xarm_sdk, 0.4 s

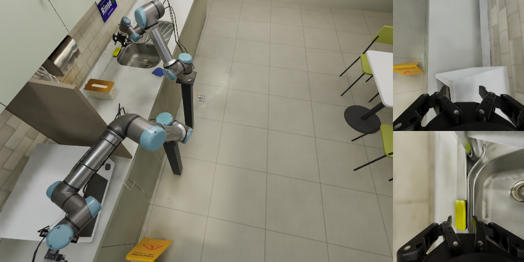R 714 -497 82, 53 1 -85, -85 -1 -53, 58. L 262 1054 290, 52 9 -85, 85 -2 53, 88. Camera -353 928 1293, 10 -47 -87, -98 -21 0
right.set_servo_cartesian([714.3, -497.2, 81.9, -148.0, 0.1, -89.1])
right.set_gripper_position(565)
left.set_servo_cartesian([262.1, 1053.6, 290.3, 148.2, -5.0, 92.0])
left.set_gripper_position(849)

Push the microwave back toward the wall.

right.set_servo_cartesian([714.4, -497.3, 81.8, -148.0, 0.0, -89.3])
left.set_servo_cartesian([266.1, 1053.6, 288.4, 148.2, -4.9, 91.9])
